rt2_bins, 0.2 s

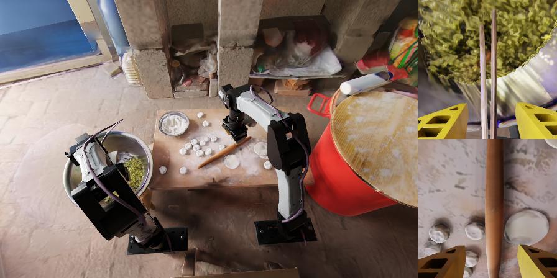R 367 -80 93, -1 0 -100, -87 -49 1, 42. L 193 369 89, -2 -2 -100, 28 -96 1, 39. Camera -130 49 852, 54 -3 -84, -7 -100 -1

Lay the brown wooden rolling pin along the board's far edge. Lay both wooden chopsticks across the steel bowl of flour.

0 125 126 104 128 129 128 142 126 129 108 127 129 128 162
